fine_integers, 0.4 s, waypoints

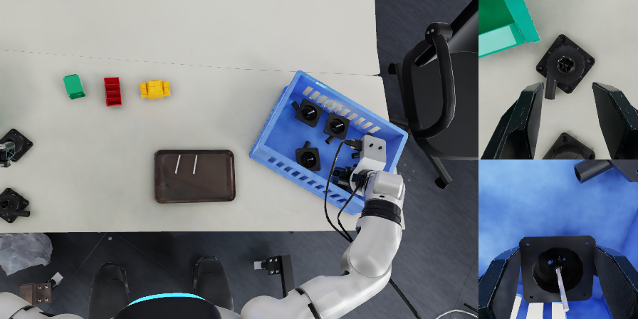R 263 -405 47, 26 -8 -96, -29 -96 0, 53. L 337 305 71, 41 -2 -91, -6 -100 0, 39. Camera 141 3 860, 20 -19 -96, -6 -98 18
26337,-40517,4695,30424,-4445,4161,5306,33750,30455,7129,30576,-911,6607,3857

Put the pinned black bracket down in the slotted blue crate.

26338,-40451,4681,30445,-4377,4149,6806,33742,30459,7116,30581,-913,6603,4016
